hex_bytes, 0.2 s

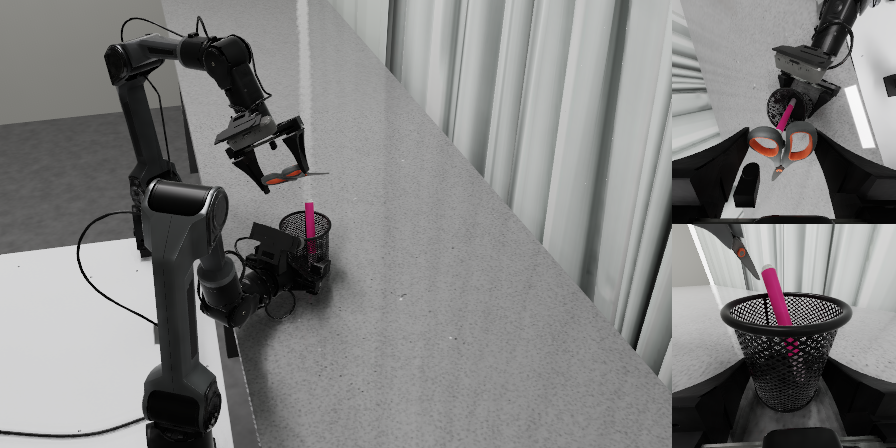R -61 777 1074, 49 22 84, 86 1 -50, 83. L -95 621 1107, 43 86 -27, -87 47 13, 77. Camera 808, 0 55 84, 100 0 0

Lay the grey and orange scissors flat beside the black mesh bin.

80080080080080080093F77B8FA8687887A69B7A5C
